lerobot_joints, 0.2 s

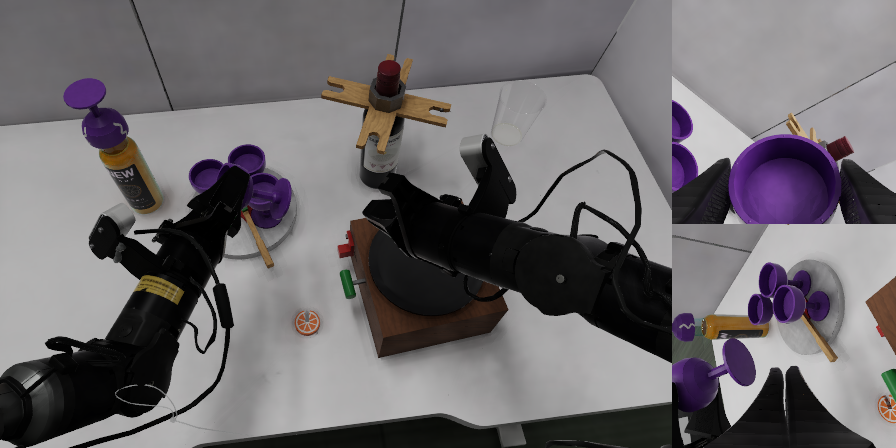R joints 36 77 -42 39 6 36, 306 -77 224, 66 54 -53, -25 -51 -82, 0. L joints -44 89 -28 -25 -55 -42, 348 91 227, 91 -39 -11, -13 -53 84, 55. Camera 17 1 694, 51 -5 -86, -10 -99 0
{"right_j1.pos": 35.7, "right_j2.pos": 77.1, "right_j3.pos": -41.6, "right_j4.pos": 38.7, "right_j5.pos": 6.0, "right_j6.pos": 35.6, "right_grip.pos": 0, "left_j1.pos": -44.1, "left_j2.pos": 89.1, "left_j3.pos": -28.3, "left_j4.pos": -25.1, "left_j5.pos": -54.8, "left_j6.pos": -41.9, "left_grip.pos": 57}

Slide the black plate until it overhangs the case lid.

{"right_j1.pos": 30.6, "right_j2.pos": 79.8, "right_j3.pos": -44.5, "right_j4.pos": 26.1, "right_j5.pos": 17.1, "right_j6.pos": 35.6, "right_grip.pos": 0, "left_j1.pos": -40.0, "left_j2.pos": 92.4, "left_j3.pos": -27.6, "left_j4.pos": -19.2, "left_j5.pos": -53.4, "left_j6.pos": -34.2, "left_grip.pos": 46}
